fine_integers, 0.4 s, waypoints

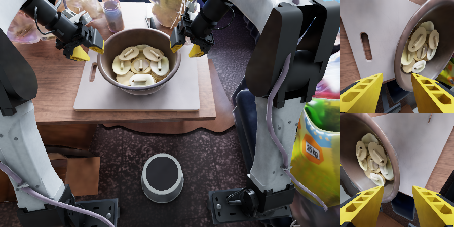R 450 -87 560, 3 42 -91, 3 -91 -42, 56. L 452 197 559, 4 -44 -90, -2 -90 44, 54. Camera 15 3 983, 45 -7 -89, -8 -100 4
45049,-8703,56036,-27086,-265,-542,5552,45221,19671,55885,26879,-98,527,5363

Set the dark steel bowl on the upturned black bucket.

45729,-6685,52328,-26986,-20,-97,5490,45895,18091,52414,27246,61,110,5268
